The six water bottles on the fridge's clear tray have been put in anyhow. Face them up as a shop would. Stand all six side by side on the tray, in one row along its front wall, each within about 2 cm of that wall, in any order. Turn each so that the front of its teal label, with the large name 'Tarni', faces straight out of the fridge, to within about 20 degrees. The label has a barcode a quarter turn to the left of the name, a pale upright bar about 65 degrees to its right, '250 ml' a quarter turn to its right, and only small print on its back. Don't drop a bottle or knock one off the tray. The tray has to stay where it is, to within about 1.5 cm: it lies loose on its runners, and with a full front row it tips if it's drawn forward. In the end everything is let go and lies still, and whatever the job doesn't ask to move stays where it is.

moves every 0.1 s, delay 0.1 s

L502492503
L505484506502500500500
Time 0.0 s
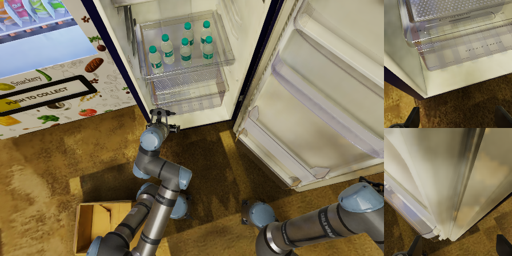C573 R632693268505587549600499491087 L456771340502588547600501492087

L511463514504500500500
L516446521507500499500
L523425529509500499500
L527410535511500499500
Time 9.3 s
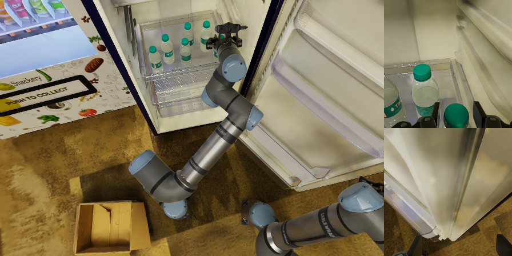C573 R632693268505587549600499491087 L520705414494555583600502506043

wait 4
L498494504
L497489509500502500500
L494483515
L492481521499503500500
L485481526498501500500
L478483529496500500500
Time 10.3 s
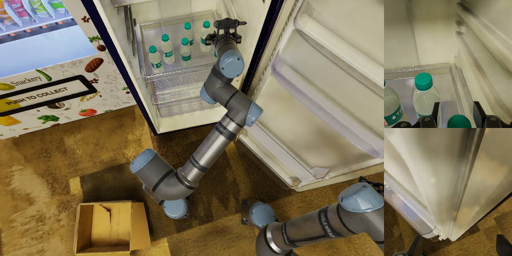C573 R632693268505587549600499491087 L519701417495555583600502505043

L470490531495497500500
L463497532493494500500
L465504527494493500500
L469509523494493500500
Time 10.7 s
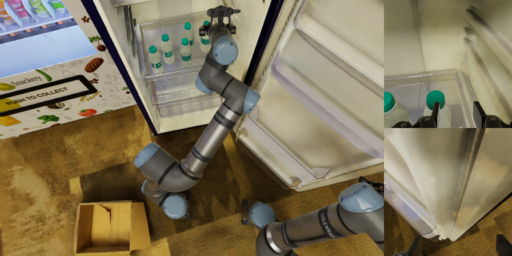C573 R632693268505587549600499491087 L511698425493559581600502507043

L479509516496494500500
L487507510497496500500
L493505506
L497503503
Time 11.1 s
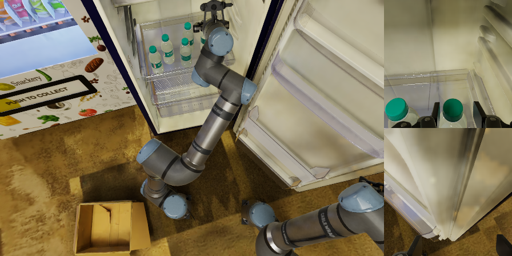C573 R632693268505587549600499491087 L506699428490561578599502511043

L498502502
L499501502
hold
hold
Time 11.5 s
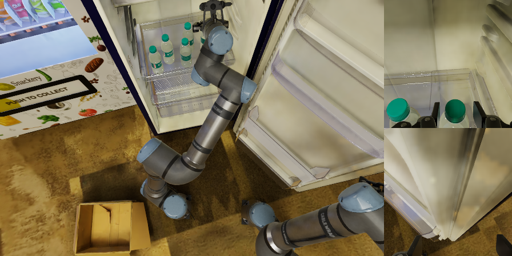C573 R632693268505587549600499491087 L506700428489562578599502512043

hold
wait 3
L500506503
L499512507
L498519512
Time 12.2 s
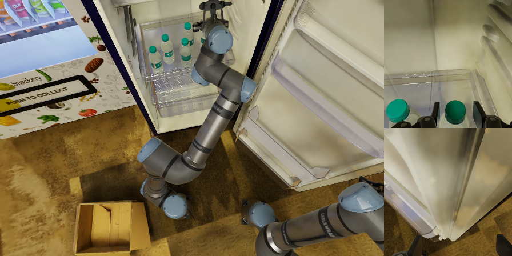C573 R632693268505587549600499491087 L506700429489562578599502512043

L497523514
L497517511500500500475
L498510506500500500475
L498504503500500500475
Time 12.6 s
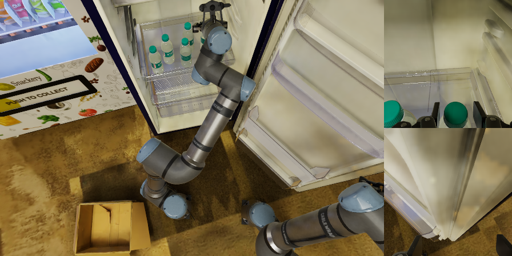C573 R632693268505587549600499491087 L505705432489562578599502512043

hold
L499498500500500501484
L499497500500500501489
L500494500500500501489
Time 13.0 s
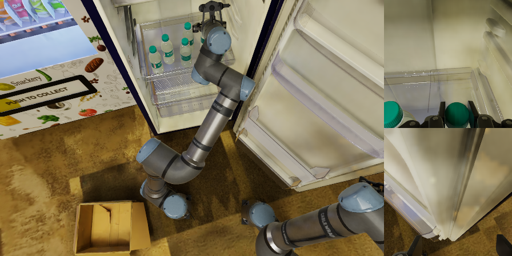C573 R632693268505587549600499491087 L505705432489562578599503512030

L500492500500500500489
L500493500
L500495500
L500497500
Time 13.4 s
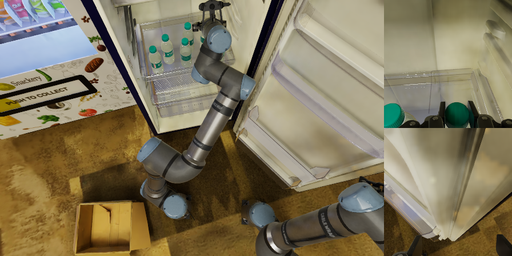C573 R632693268505587549600499491087 L505704432489562578599503512030

hold
hold
hold
hold
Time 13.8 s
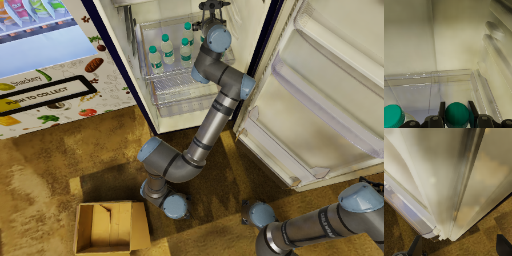C573 R632693268505587549600499491087 L505703432489562578599503512030

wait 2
L500500497500505500490
L499500494500510500490
L499500486500522499490
L497498480500531498490
L497497473500541498490
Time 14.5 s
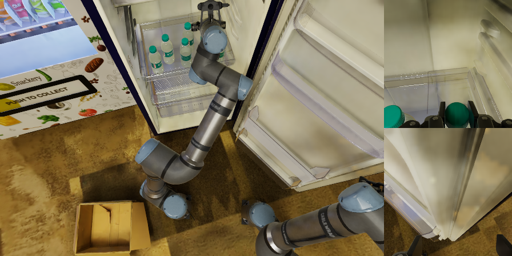C573 R632693268505587549600499491087 L505704431498562578600502501030

L498497469500547498490
L499496466500551497490
L499495464500553497490
L501495463500554497490
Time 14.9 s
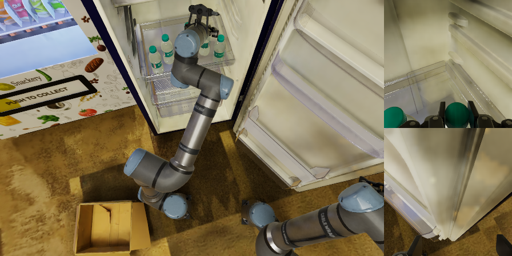C573 R632693268505587549600499491087 L504704424529563572593500462030

L501494462500554496490
L504494463500551496490
L506495465500548496490
L508497471500539497490
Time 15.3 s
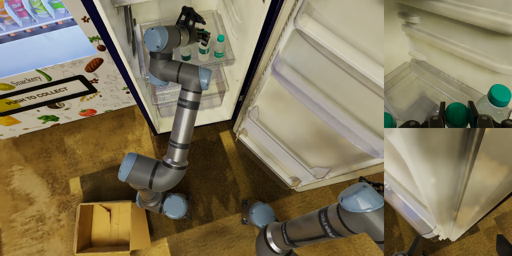C573 R632693268505587549600499491087 L505703415559563551568497426030

L508499476500531497490
L506502484500521498490
L504505490500513498490
L503504495500507499514
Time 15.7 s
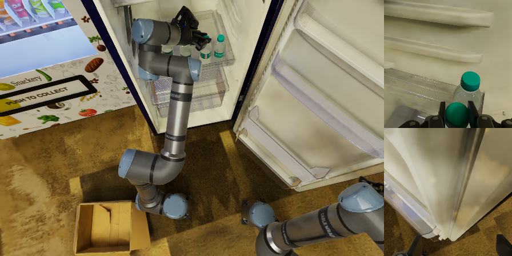C573 R632693268505587549600499491087 L507703410570561535548496412030

L502504497500503499514
L501503499500502500514
L501503500500501500514
L500500499501501500512
